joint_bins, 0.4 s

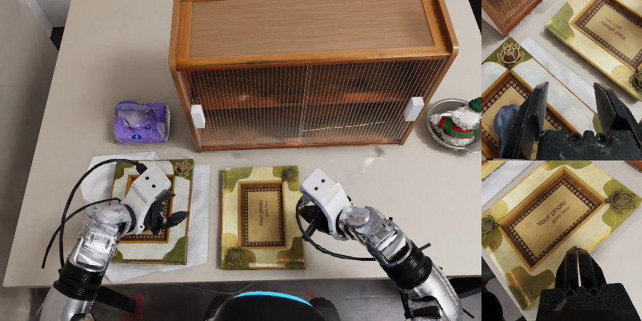R joints -35 -38 26 -23 43 72 22, 286 -39 72, 35 59 -72, 85 -52 -1, 0. L joints -1 72 14 -22 -43 56 -49, 267 202 107, 50 -53 -69, -70 -71 3, 46. Camera 2 5 860, 44 10 -89, 11 -99 -6

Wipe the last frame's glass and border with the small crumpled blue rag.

128 128 128 128 128 128 128 0 168 119 166 156 144 94 104 205
